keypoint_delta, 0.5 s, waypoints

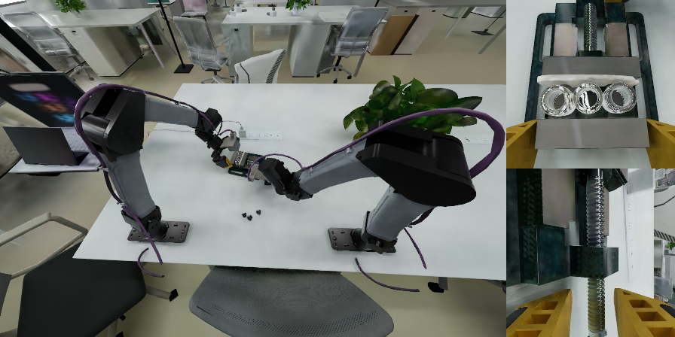R 58 521 361, -19 52 83, 14 -83 55, 31. L -99 516 404, 62 77 -16, -25 0 -97, 80. Camera 554, -1 83 55, 100 2 0

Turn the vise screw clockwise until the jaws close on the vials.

R502502503501494504500501498 L500500500501500504499500496
